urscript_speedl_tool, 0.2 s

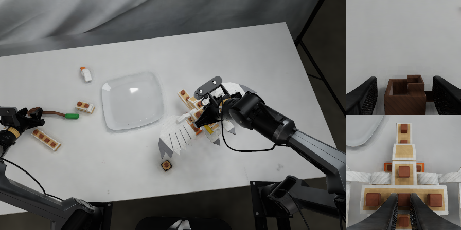R 75 665 306, -29 86 41, 82 1 57, 13. L -607 806 380, 4 51 86, 100 0 -5, 55. Camera 840, -5 92 40, 100 6 0

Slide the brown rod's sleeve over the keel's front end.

speedl(in_tool([0.000, 0.000, 0.000, 0.00, 0.00, 0.00]), a=5) # right
rq_move(255) # right
speedl(in_tool([0.000, 0.000, 0.000, 0.00, 0.00, 0.00]), a=5) # left
rq_move(103) # left
